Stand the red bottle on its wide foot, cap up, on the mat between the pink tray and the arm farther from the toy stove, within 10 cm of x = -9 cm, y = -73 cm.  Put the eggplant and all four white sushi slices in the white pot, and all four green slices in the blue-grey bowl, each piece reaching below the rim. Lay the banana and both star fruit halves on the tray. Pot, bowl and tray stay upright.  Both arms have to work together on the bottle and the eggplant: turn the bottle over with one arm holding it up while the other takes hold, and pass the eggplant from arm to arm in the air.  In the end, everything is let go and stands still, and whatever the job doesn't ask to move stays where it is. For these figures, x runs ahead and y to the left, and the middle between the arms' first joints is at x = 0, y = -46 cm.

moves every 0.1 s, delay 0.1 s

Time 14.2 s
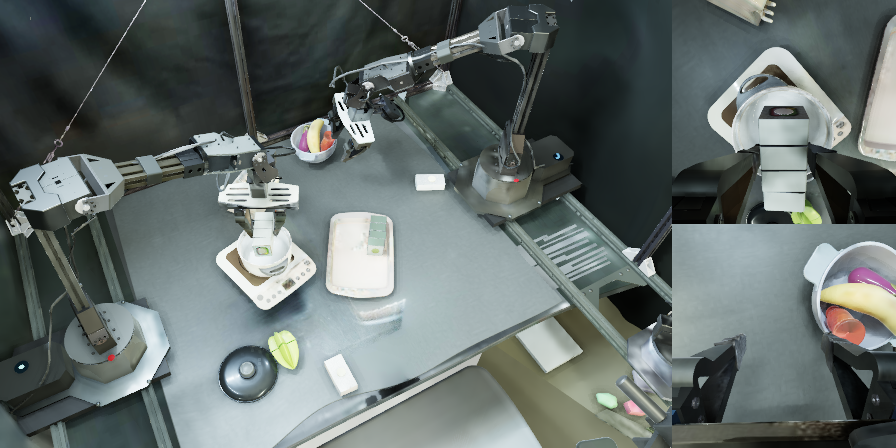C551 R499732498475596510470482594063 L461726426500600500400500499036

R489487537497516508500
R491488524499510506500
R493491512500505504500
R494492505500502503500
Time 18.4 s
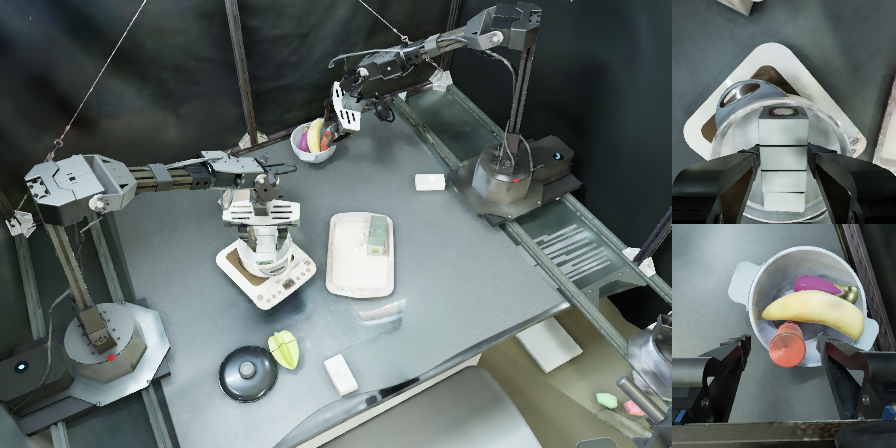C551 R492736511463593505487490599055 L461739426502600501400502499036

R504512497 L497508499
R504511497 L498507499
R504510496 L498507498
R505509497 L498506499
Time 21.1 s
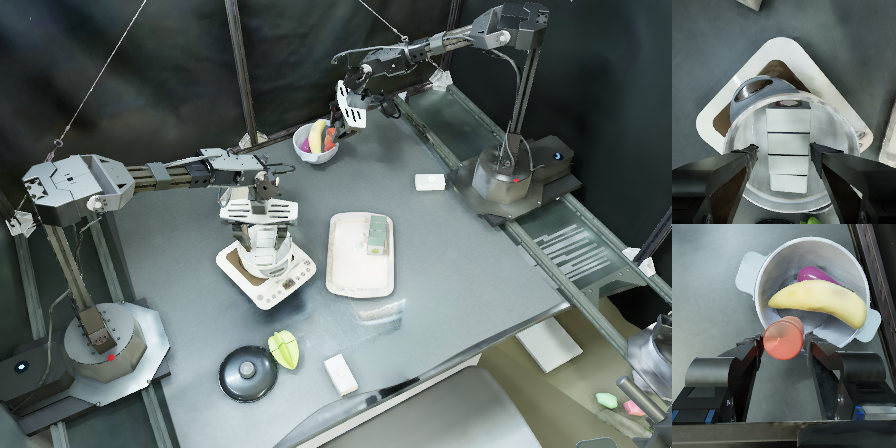C551 R496734509467594503486492599032 L460736425498600499400498499046

R496479499504497507490 L506476506503500495500
R496480497505496508490 L506475507504499495500
R498483495505495508490 L506474508504499494500
R499484493507493510490 L506476509507500491500
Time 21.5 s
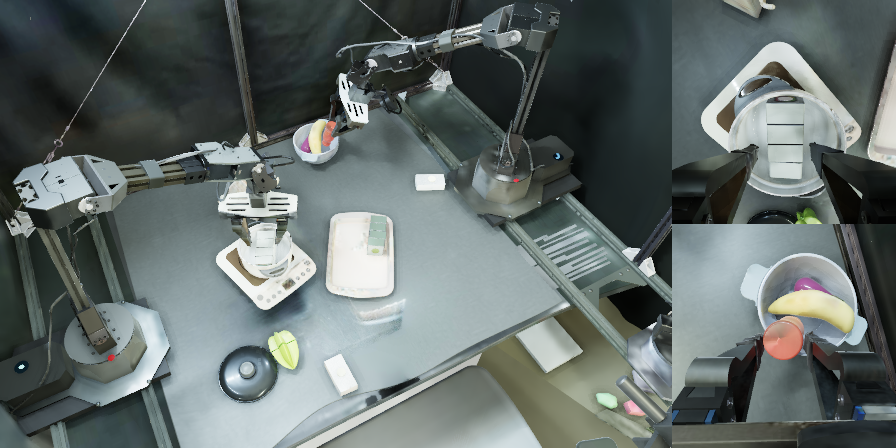C551 R496728508461592506483487598032 L460731425501600501400501499046

R498483492509491513490 L507478510510500487500
R498486493507493511490 L505483509509500489500
R498486493507493511490 L502486509509500489500
R498486492508491512490 L502487509510501489500
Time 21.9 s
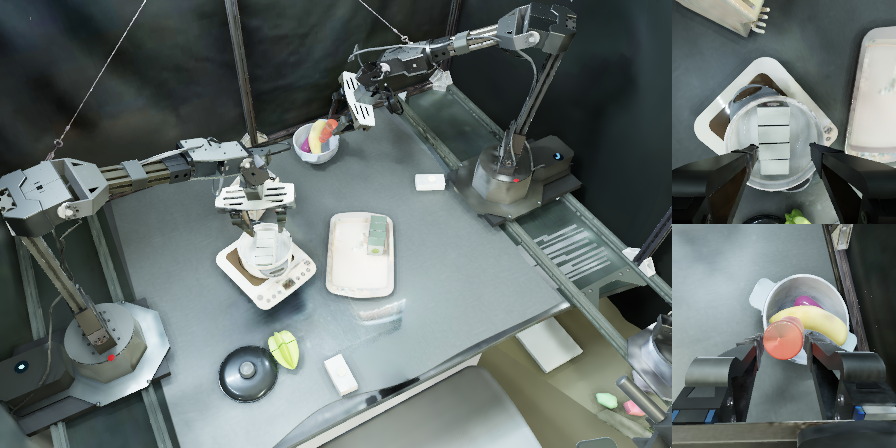C551 R495724505449586509476476594032 L463725428513599509401513499046

R497487493507492510490 L502488509509501490500
R497486492508493511490 L503488509509501490500
R498486491509492512490 L503487510510501489500
R498487491508493510490 L502488509509501490500
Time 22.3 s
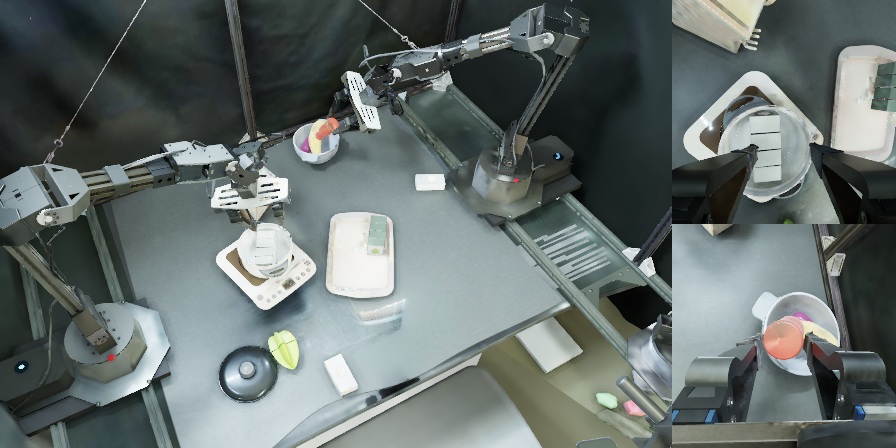C551 R495720502438578511471465589032 L464722430524595519403524501046

R497487491508493510490 L503487510510500490500
R497486490509492511490 L503487510511500489500
R497487492508492510490 L503488509509500490500
R497487492508493511490 L503487509509500490500
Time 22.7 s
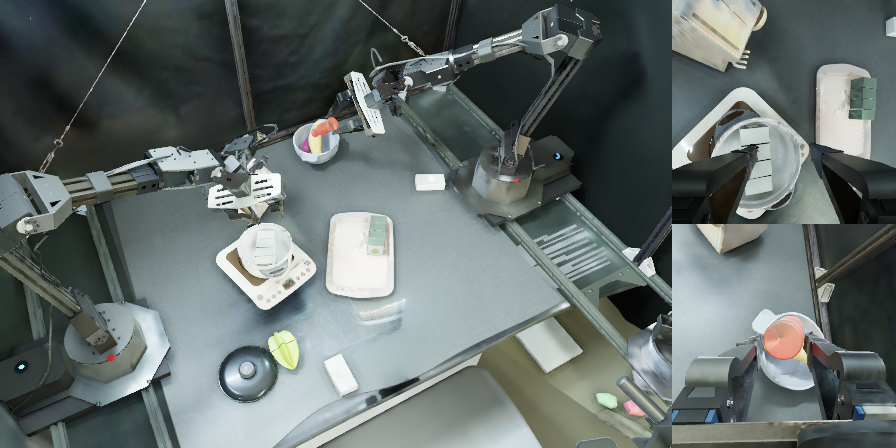C551 R495716498429569512467452582032 L465719432536589529407536505046

R498487491509493512490 L503486511510500489500
R497487491508494511490 L503487510510501491500
R497486491508493511490 L503487510510501491500
R498486490509493511490 L503486511511501490500
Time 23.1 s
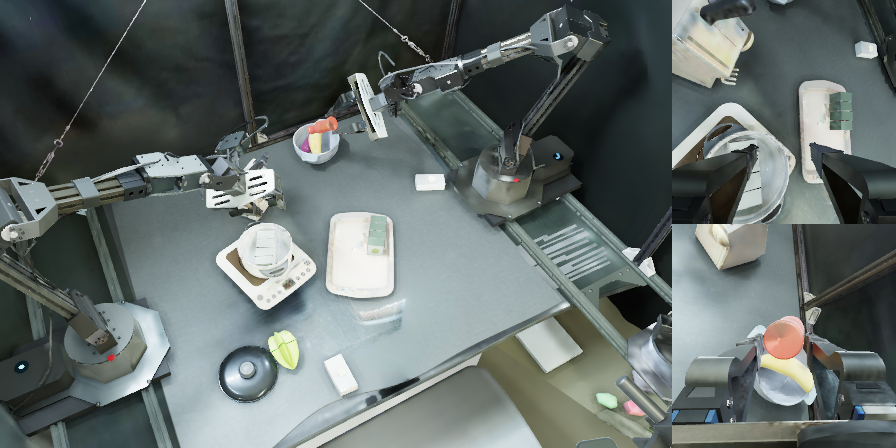C551 R494713495420558512467441573032 L466715435545581537411546509046

R498486491508493511490 L503487510510501491500
R497486491509493511490 L503486511511500491500
R497486490510492512490 L503486511511500490500
R497487490510493511490 L503486510510500491500
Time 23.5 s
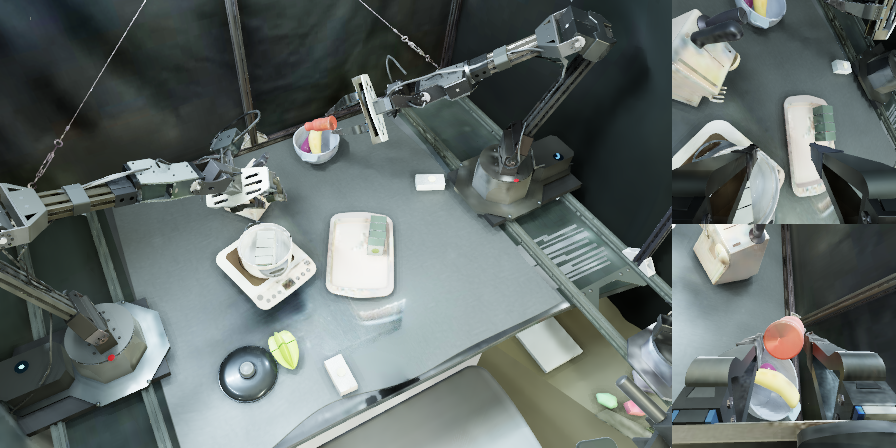C551 R494709491412547510470430564032 L467712437554571545417554515046

R498486490509493511490 L503486510510500491500
R498486489509493511490 L504485511511500490500
R498486490509494511490 L504485511511500491500
R498486489510494511490 L503485511511500491500
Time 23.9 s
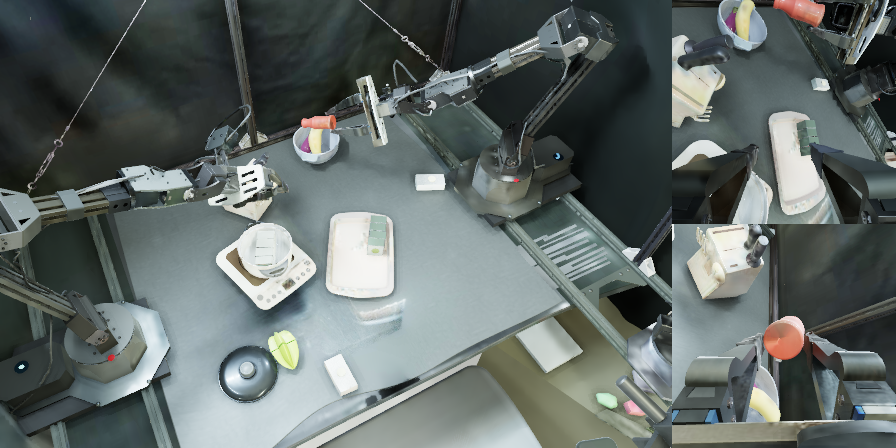C551 R494705488406535507474420554032 L469708440562559553423561522046

R498485488510494511490 L503485511511500491500
R498486490509495511490 L503485511510500491500
R498486489509495511490 L503485511511500492500
R498487489509495511490 L504485510511500492500
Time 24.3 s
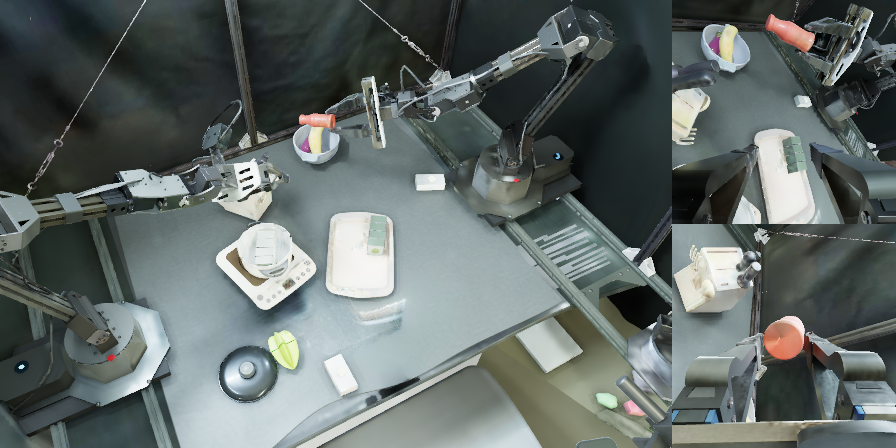C551 R493700484402522504482411543032 L470703443568545558431566529046

R498488489509496511490 L504485510511499492500
R497488489510496511490 L503487511510498491500
R498488488510496511490 L504489511509498491500
R498488489509496511490 L504488511510499492500
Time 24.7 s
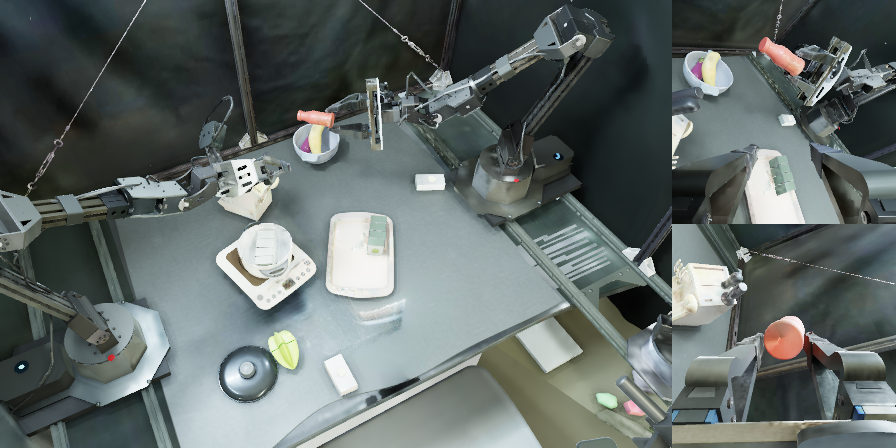C551 R493695479400508500492406532032 L471698446571530563437568538046

R498488488509496512490 L503488512510499492500
R498488488510497512490 L503489512511499492500
R498488487510497512490 L503488512511499492500
R499488487509497512490 L503488512510499493500
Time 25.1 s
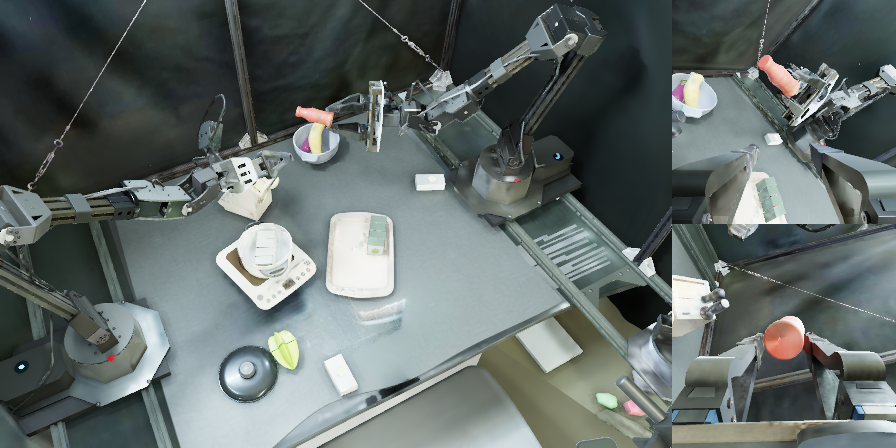C551 R493691475400494495505402521032 L473693449573515566445570545046

R499488489508498512490 L503488512510499493500
R499488488509498512490 L503489511511499493500
R499492492506498508490 L502491508508499495500
R498491492506499508490 L501491508508499495500
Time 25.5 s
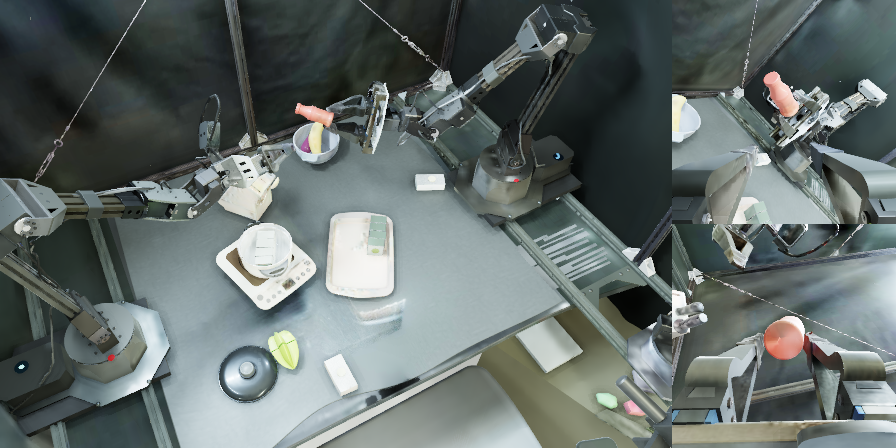C551 R493687471402481491518402512032 L474689452574501568451569553046

R498489491507499510490 L502490510509499495500
R498485488508499513490 L503487511511499493500
R498488491505499510490 L502490509508499495500
R497491495502499506490 L501492507505499498500
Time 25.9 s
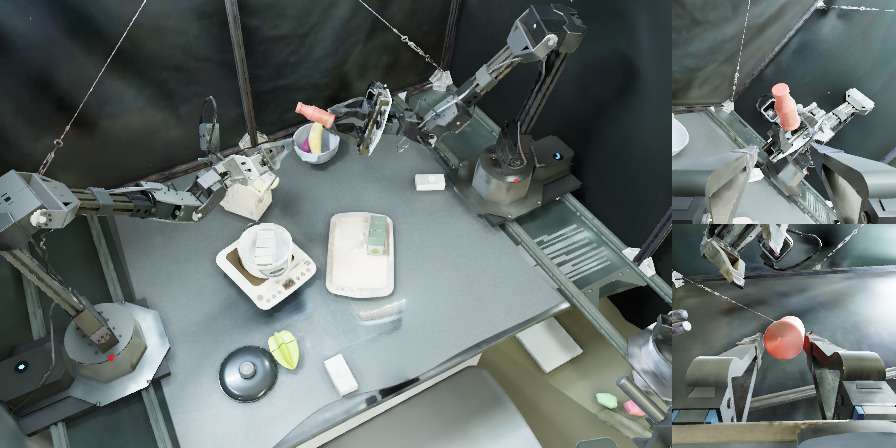C551 R493685468405472488527404505032 L475687454573490567456568558046

R497494499 L501493505503499500500
R497494500 L501494505
R497495501 L501493505
R497495501 L500493504
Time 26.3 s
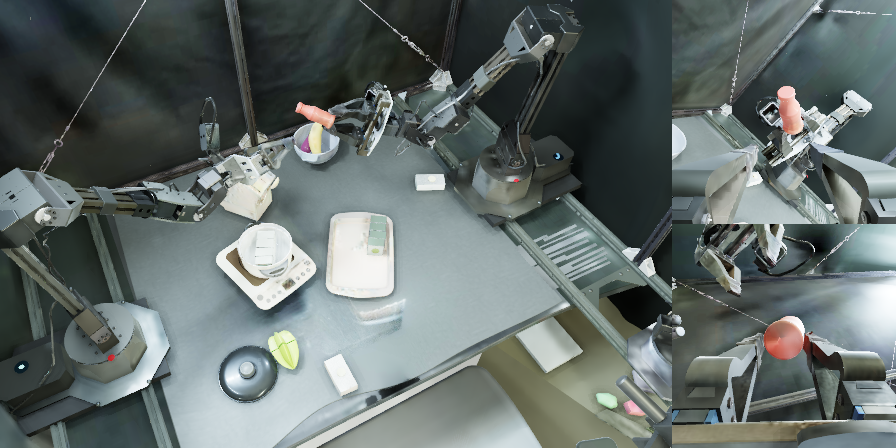C551 R493684467406470487530405505032 L475687455573489567456567559046

R498497501 L500496503
R499498500 L500497502
hold
hold
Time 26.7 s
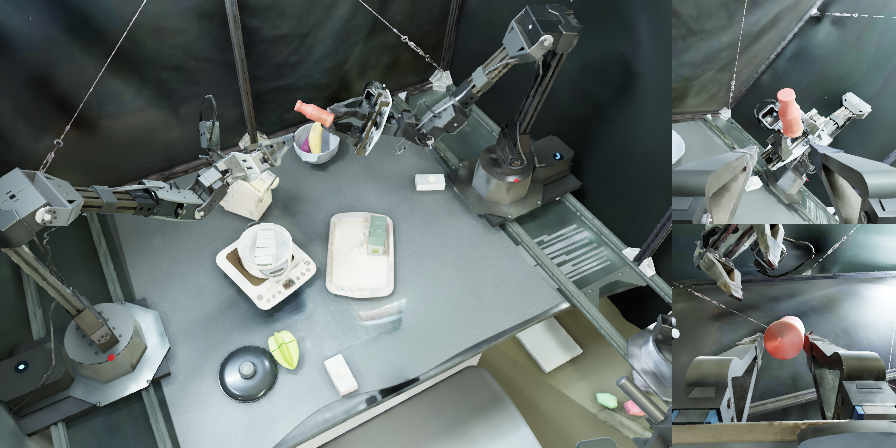C551 R493683466406469487531405505032 L475685455573487568456567560046

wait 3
L506498507496501494510
L511496514492502489510
L515494517489502486506
L516493518489502485500
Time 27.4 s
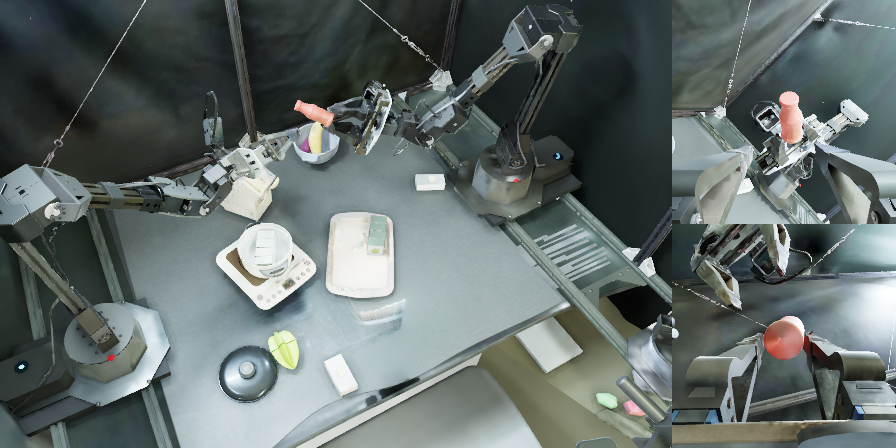C551 R493683466406469487531405505032 L478685458572486568462574556055

L517493518490502486500
L516494517492502489500
L511495512495502493500
L509496509498501497500
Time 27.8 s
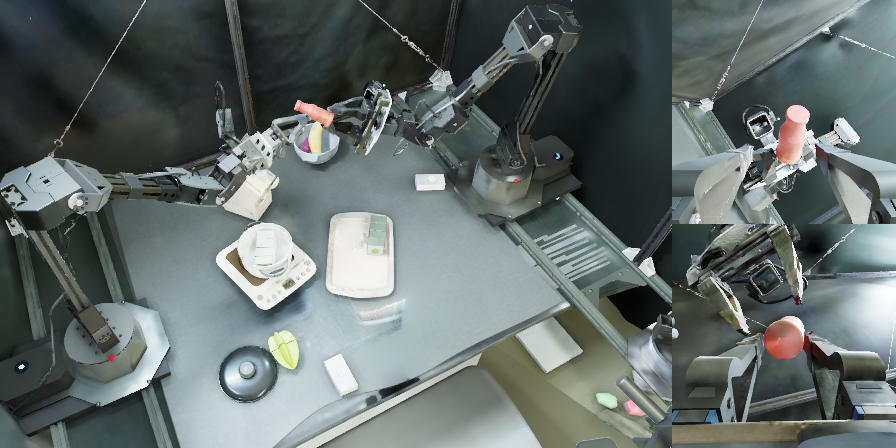C551 R493683467406469487531405505032 L483683465571483568475584548055

L508496508
L508496508
L507497507
L505497505
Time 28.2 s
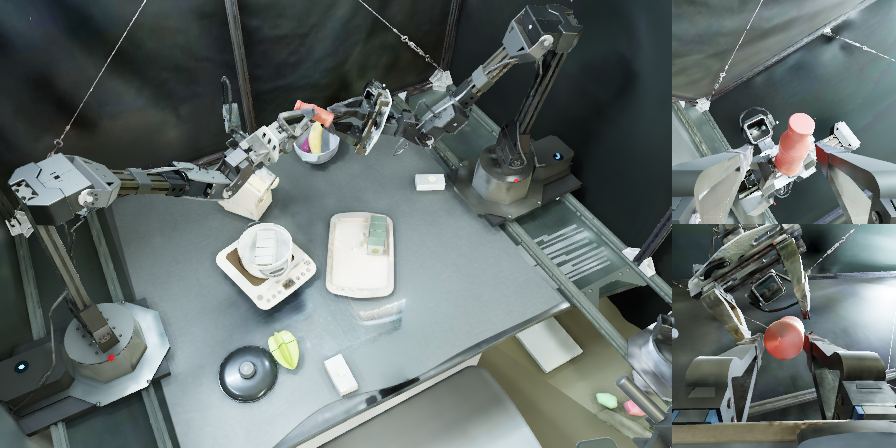C551 R493683466406469487531405505032 L486682468571482568476585547055

L505496504
L505497505
L506497505
L504497504
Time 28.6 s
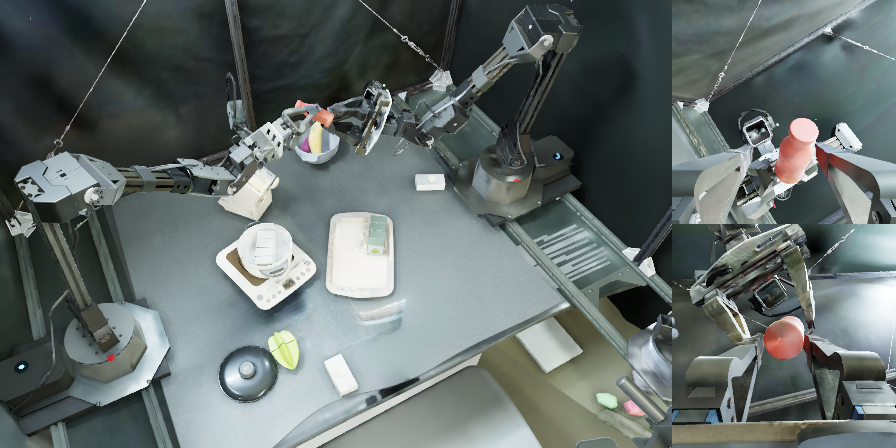C551 R493683467406469487531405505032 L488682470571482568476585547055

L502497501
L501497499
L500497500
L500497500
L500497500
L500498499
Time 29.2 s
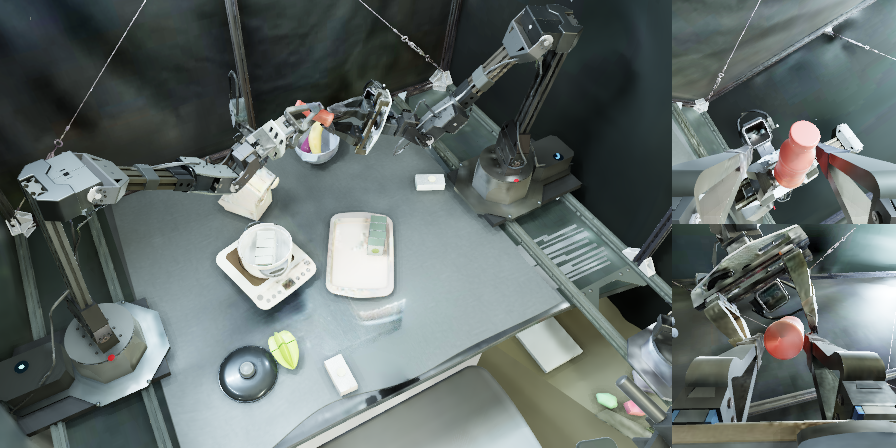C551 R493683467406469487531405505032 L489682470571482568476585547055

L500498499
hold
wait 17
L500499500500500500460
L500500500500500500460
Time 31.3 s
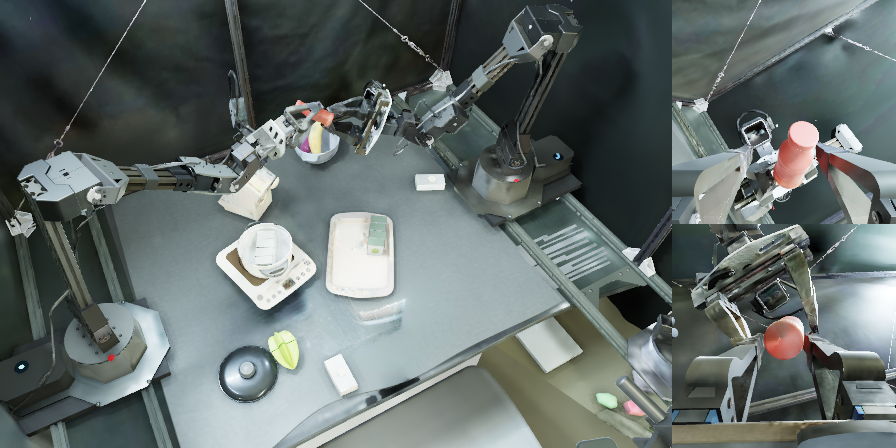C551 R493683467406469487531405505032 L489681470571482568477585547049

L500500500500500500460
L499504502499500500476
L499504502499500500476
L499505502499500501476
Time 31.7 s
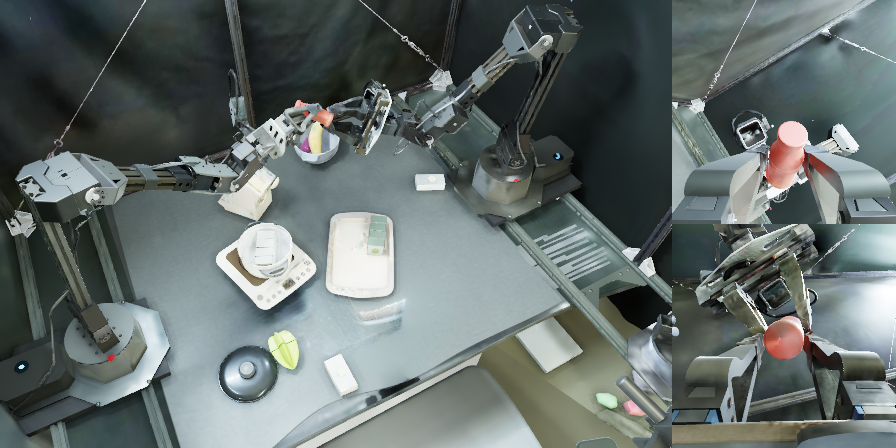C551 R493683467406469487531405504032 L489680470571481567478585547025

L499504502
L499504502
L499504501
L499503502
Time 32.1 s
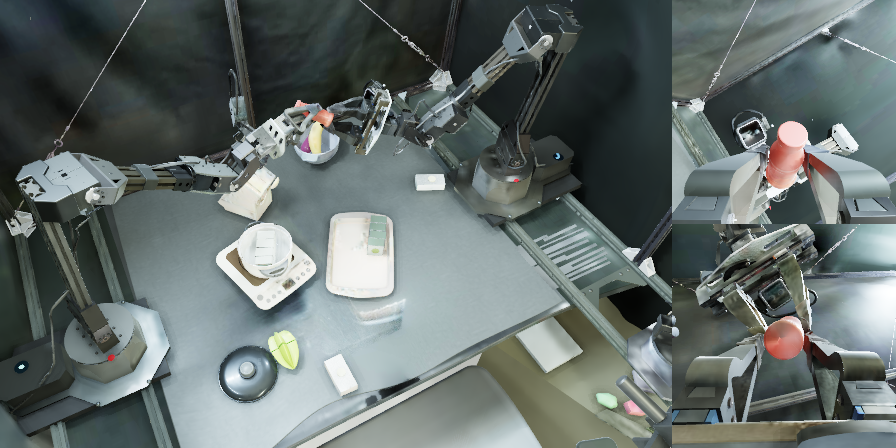C551 R493683467406469487531405505032 L489680470572481567478585547025

L499503502
L499503502
L499503501
L499503501
L499503501
L499502501
L499502501
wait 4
L500502501
hold
R499499500500500500525
R500498500500500500525
R500500500500500500521
L502495496
L503494495
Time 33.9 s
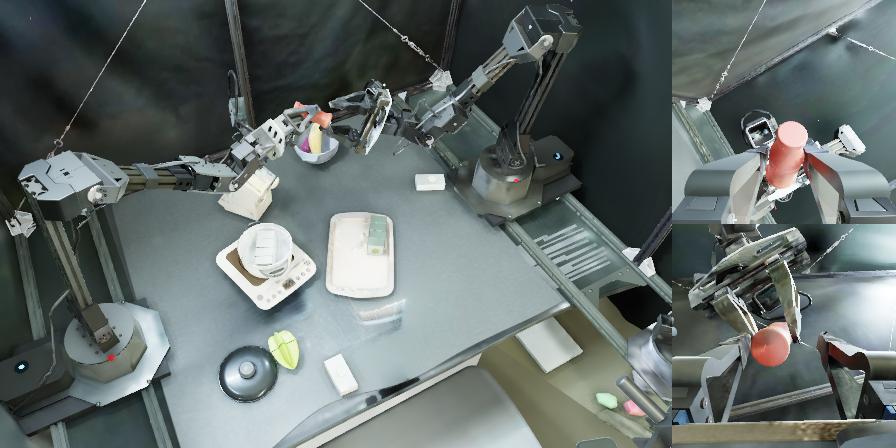C551 R493683467406468487531405505056 L488682471571484568476586545025

L503494495
L503494495
L503496496
L502496496
L502496497
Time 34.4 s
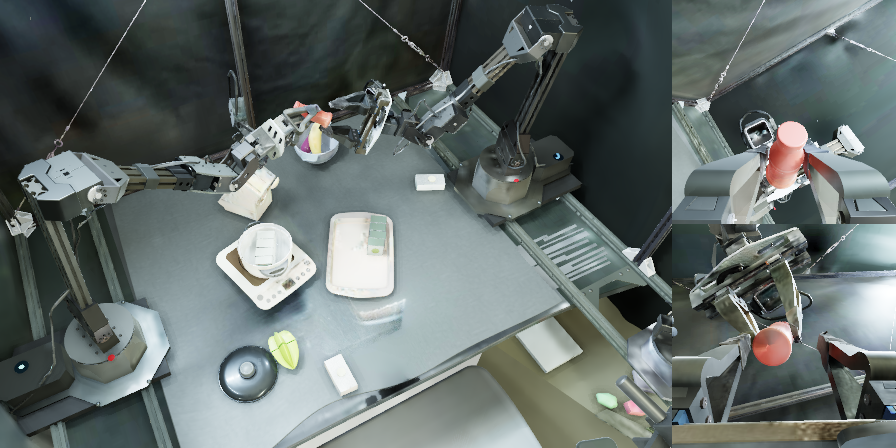C551 R493683467406468487531405505056 L488682471571483568477586546025

L500497498
L500497499
L499497500
L500499499
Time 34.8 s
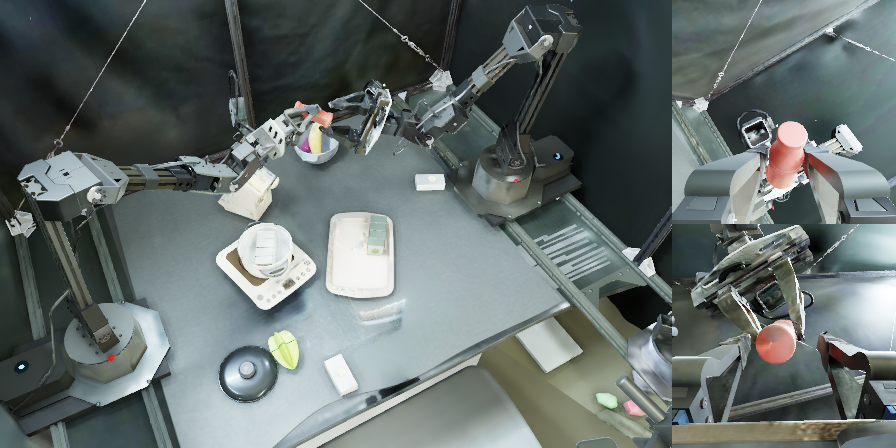C551 R493683467406469487531405504056 L489681471571482568477586546025

hold
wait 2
L499500485
L497499470500500501490
L498498466
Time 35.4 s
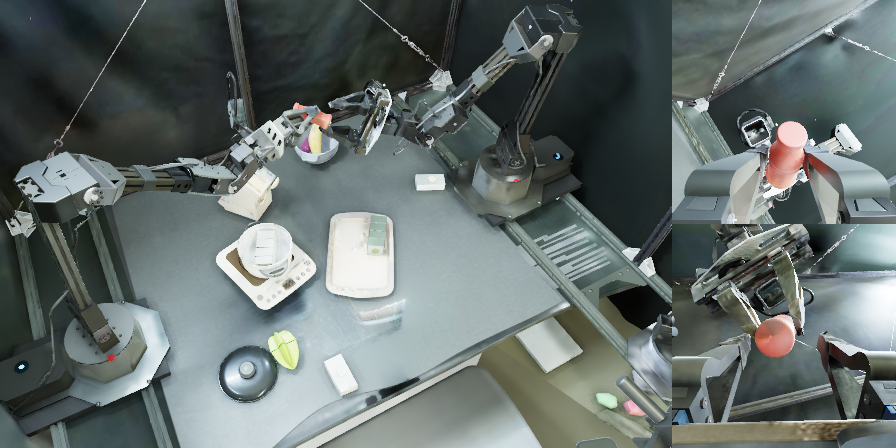C551 R493683467406469487531405504056 L488681468571483568476585547025

L508506468500504507490
L517514472501505514490
L514513482501504512490
L519515482501505513490
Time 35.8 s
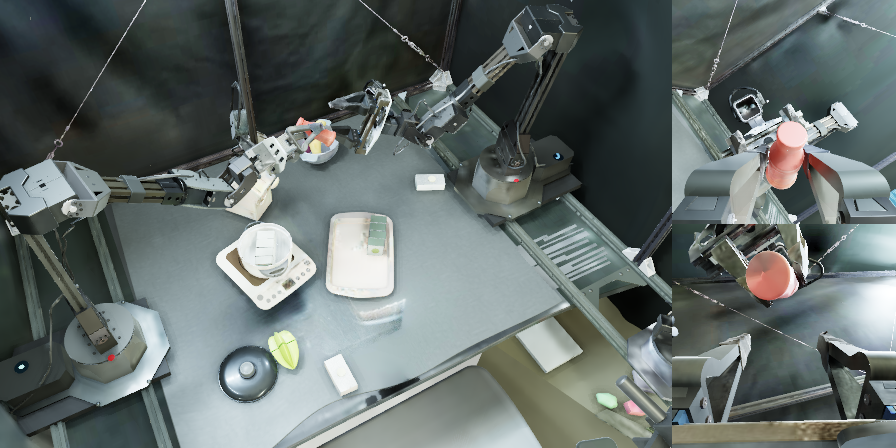C551 R493683467406469487531405504056 L491682457576488564470582550025

L523519483502506515490
L520515486502505512490
L525513486503506512490
L529518486504506515490
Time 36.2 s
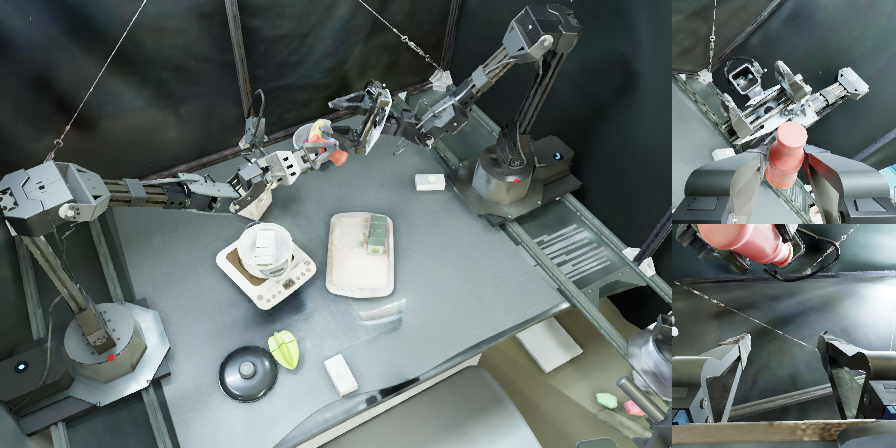C551 R493683467406469487531405504056 L497687450581499559461574554025

L525517490502505512490
L528518489502506512490
L531521489504507514490
L526517492503506511490
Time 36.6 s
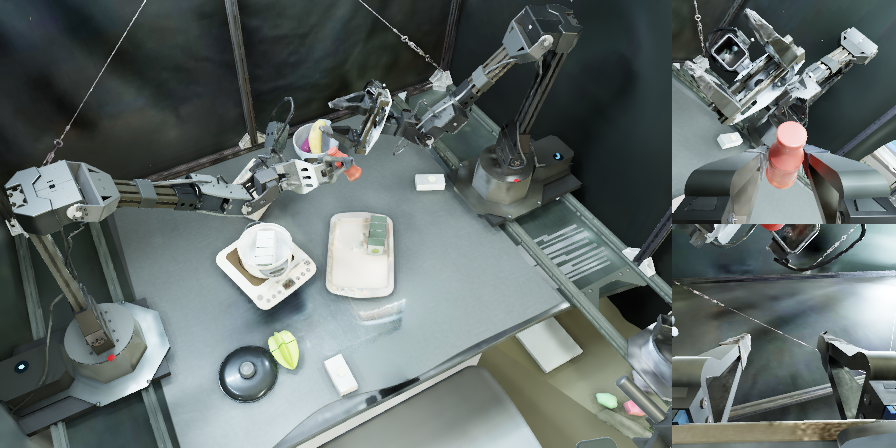C551 R493683467406469487531405504056 L506693445584510554454564561025

L529519490503506512490
L532521491505507514490
L527519494503506511490
L529519493503506511490
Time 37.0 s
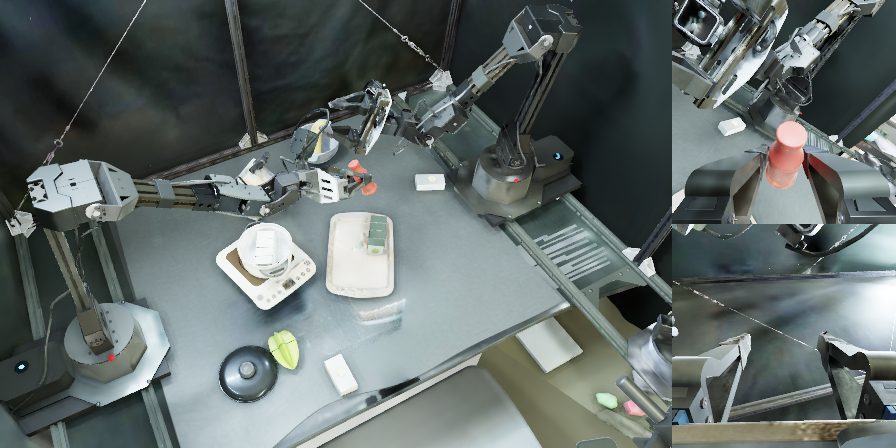C551 R493683467406469487531405504056 L515700441586520547450553569025

L532521495505507512490
L529519496504506511490
L531520495504506511490
L534522496505507511490
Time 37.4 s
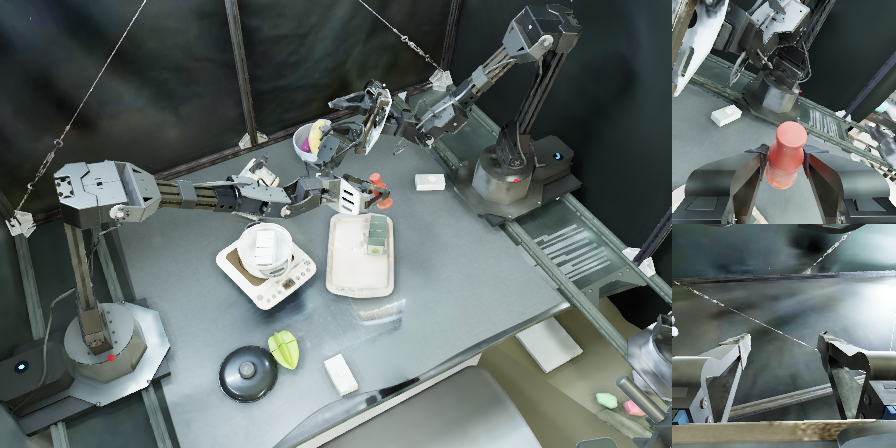C551 R493683467406469487531405504056 L524706439585530542448540576025

L531521496504506510490
L532521497505507510490
L535522498505507510490
L533521499505506509490
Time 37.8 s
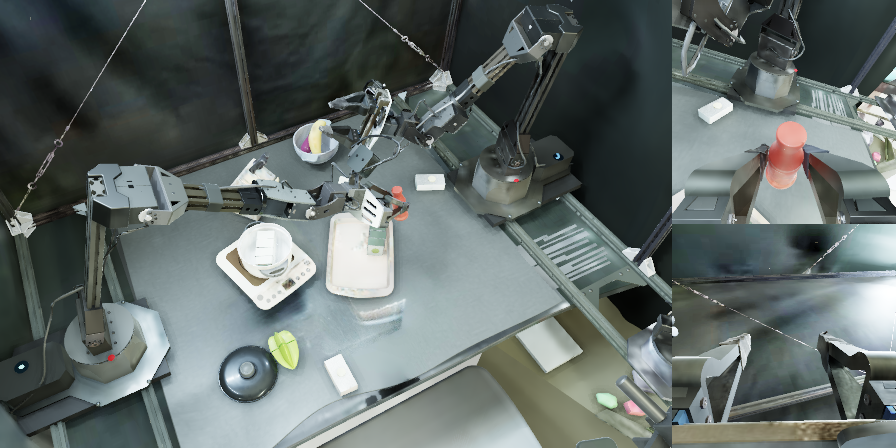C551 R493683467406469487531405504056 L534714437584539537451527583025

L534522499505506509490
L535523499506507509490
L533520500506506509490
L533520501507506509490
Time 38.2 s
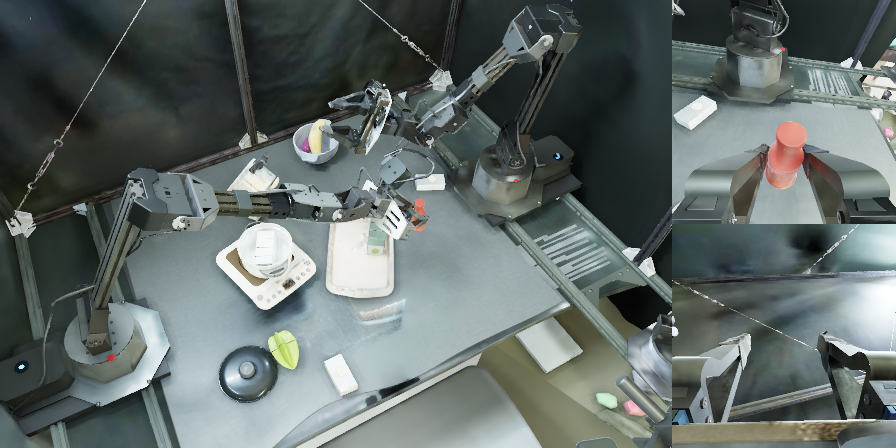C551 R493683467406469487531405504056 L545723436582547532457515589025

L534519501509507508490
L531519502508507507490
L521511502505504504490
L517507504
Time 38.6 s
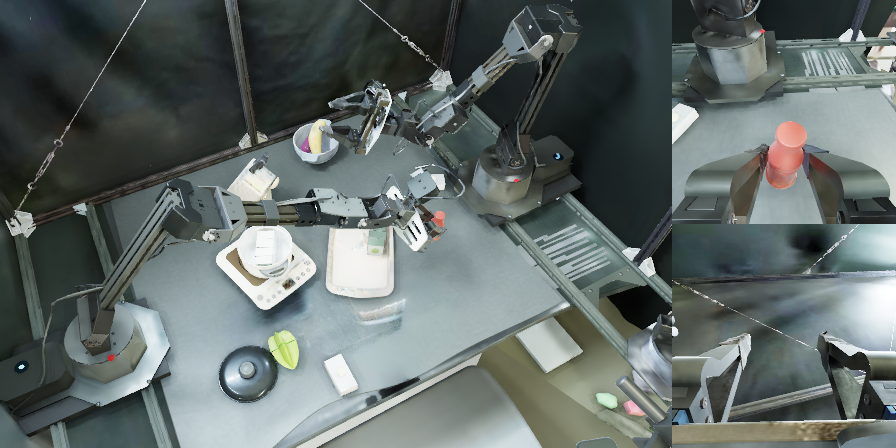C551 R493683467406469487531405504056 L555732436579553530464501593025

L516506505500501499490
L516506506
L514505506
L512502505
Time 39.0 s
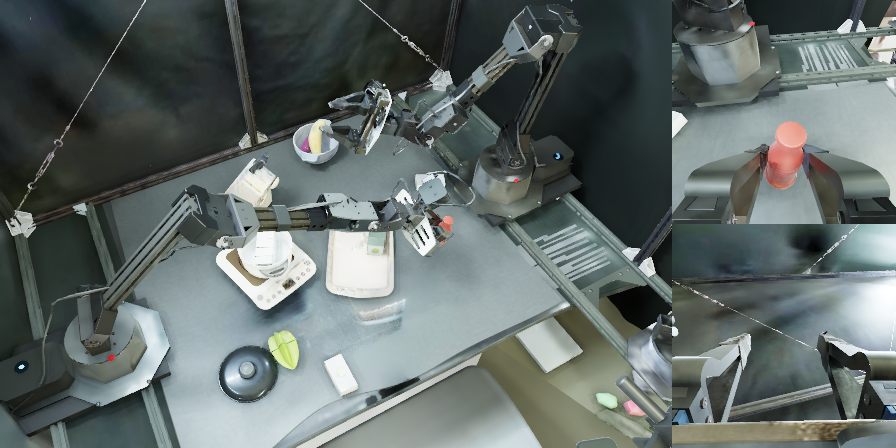C551 R493683467406469487531405504056 L560736437579554529466499594025

L510501505
L509500505500500499490
L509500505
L509499505
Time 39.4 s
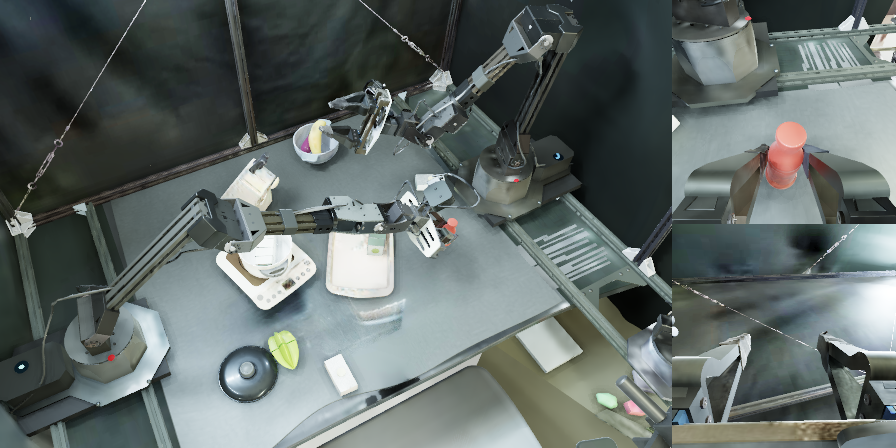C551 R493683467406469487531405504056 L562738438579554528467499594025

L507498505
L505495504
L503494504
L503493503
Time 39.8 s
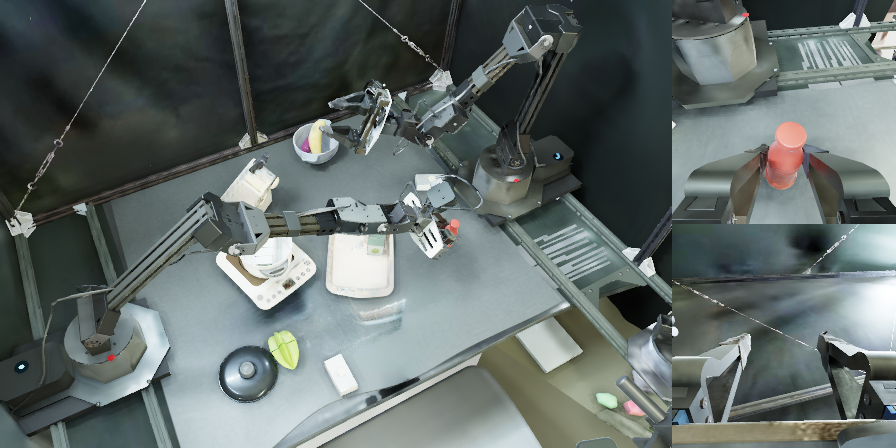C551 R493683467406469487531405504056 L564740438579555528467499594025

L503493503
L503493503
L502496503
L501498503
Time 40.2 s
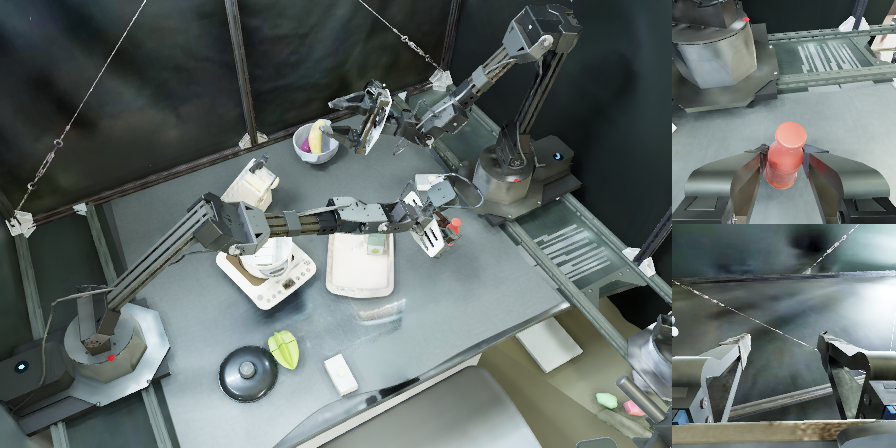C551 R493683467406469487531405504056 L564739438579554528467499594025

L500498502
L499499502
L499499502
hold
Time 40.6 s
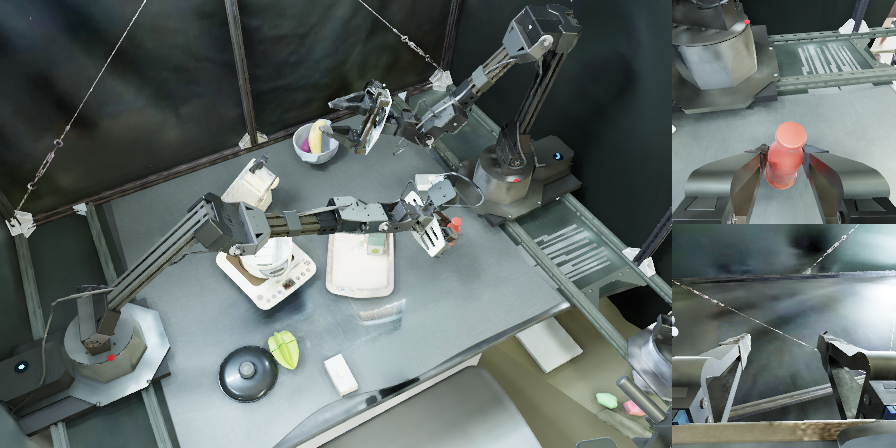C551 R493683467406469487531405504056 L565738438580554528467500594025

R499500500
R496503500501500498500
R492506500501500495500
R487510501502500493500
R483513501502500491500
R480517503502501489500
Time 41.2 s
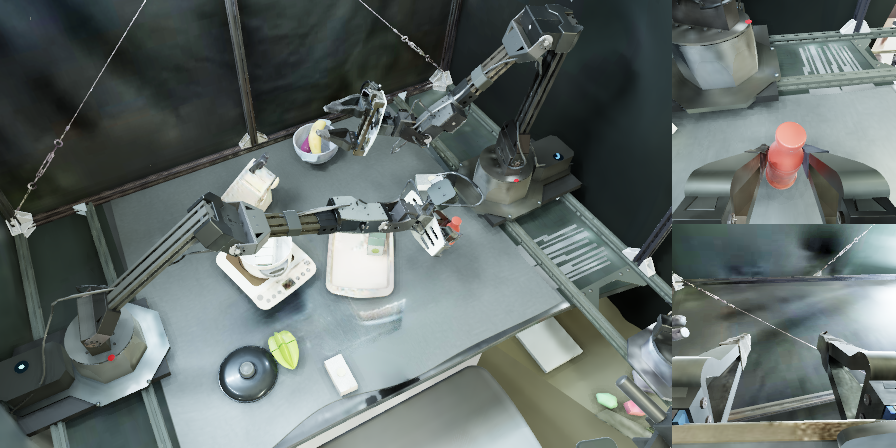C551 R490685466404475486525403503056 L564738439579554529466500594025

R477521505502502487500
R476524507503502485500
R475525509504502484500
R475528511504502482500
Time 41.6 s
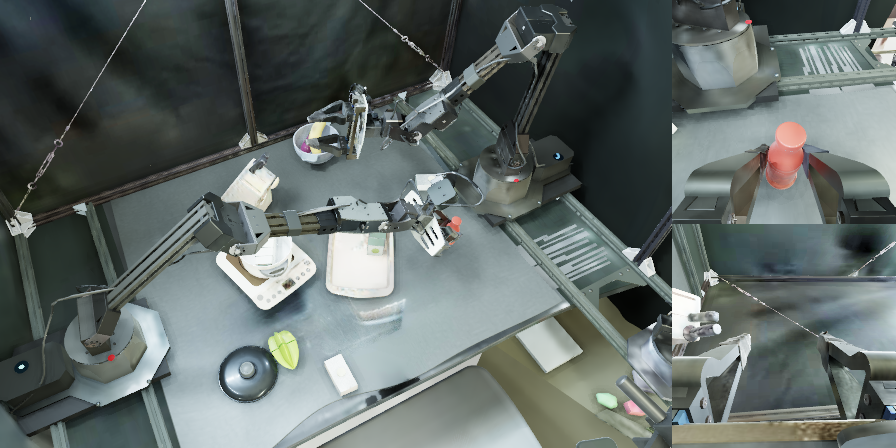C551 R482693467401492487508400499056 L564738439580554529466500594025

R476531513504502480500
R478532515504503479500
R480532518505504479500
R483532520505504478500
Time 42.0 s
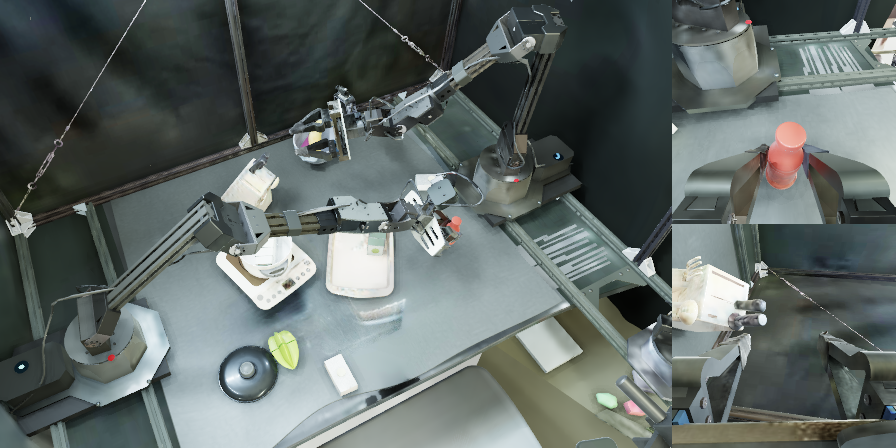C551 R474705471402517489483402493056 L564738439580553529466500594025

R487532523505505477500
R490531526505506477500
R494530529505506477500
R497527531506507477500
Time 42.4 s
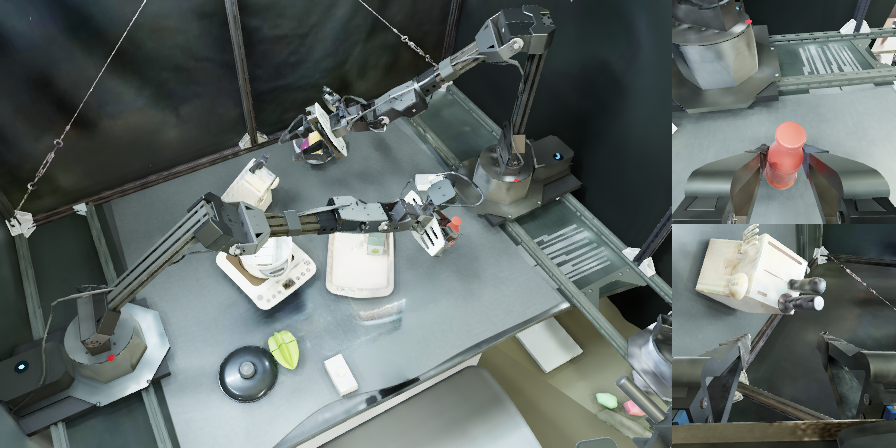C551 R470717478411545496456411489056 L564738439579554529466500594025

R501524533507507477500
R505521534506508477500
R508518535506508477500
R511514535506509478500
